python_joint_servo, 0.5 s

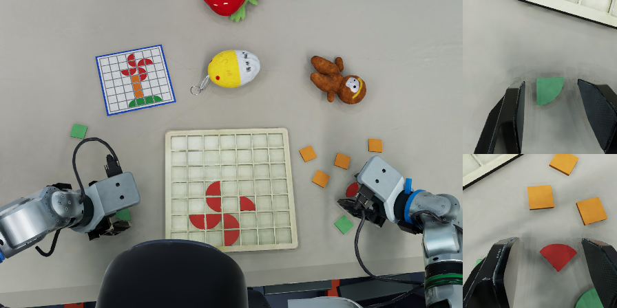R joints 6 -67 -5 6 27 9 60, 222 -294 23, 49 47 -73, 75 -66 8, 54. L joints -40 81 -50 -37 -49 48 -19, 221 95 23, 16 -45 -88, -97 -26 -4, 44. Camera 1 1 850, 34 -11 -93, -11 -99 7
right.servo_j([0.102, -1.161, -0.085, 0.111, 0.470, 0.160, 1.043])
right.gripper.move(0.054)
left.servo_j([-0.706, 1.420, -0.873, -0.641, -0.856, 0.843, -0.330])
left.gripper.move(0.044)

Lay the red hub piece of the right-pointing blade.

right.servo_j([0.100, -1.141, -0.105, 0.174, 0.478, 0.129, 1.044])
right.gripper.move(0.055)
